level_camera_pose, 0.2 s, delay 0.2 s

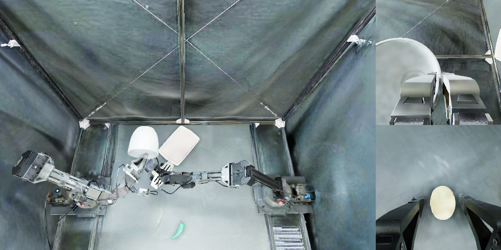R -155 1235 346, -50 79 35, 57 -1 82, 49. L -165 953 343, 61 -1 79, 0 100 1, 5. Camera 1251, 1 89 46, 100 -2 0
R461809336450579535557499582049 L459738336561499579500600501005

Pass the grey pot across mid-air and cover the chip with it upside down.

R464801334447578533557505582045 L459738336561500579499600501000
